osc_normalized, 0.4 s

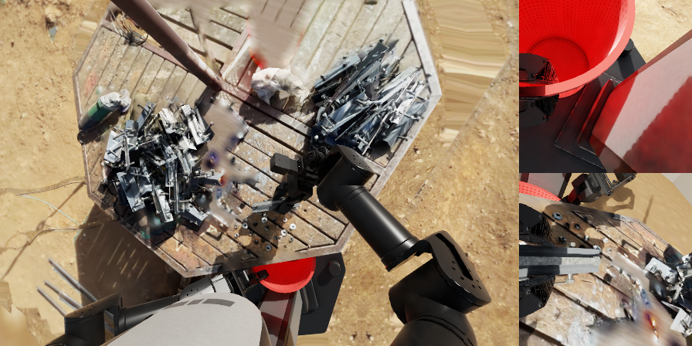R 217 -111 52, -31 73 -60, 85 -7 -53, 38. L -51 22 -96, -20 -32 -92, -46 86 -20, 9. Camera 242 -267 850, 11 22 -97, -22 -94 -25

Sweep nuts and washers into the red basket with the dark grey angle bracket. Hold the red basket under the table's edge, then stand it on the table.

[0.000, 0.000, 0.000, 0.000, 0.000, 0.000, 1.00, -0.006, -0.023, -0.002, 0.000, 0.000, 0.000, 1.00]
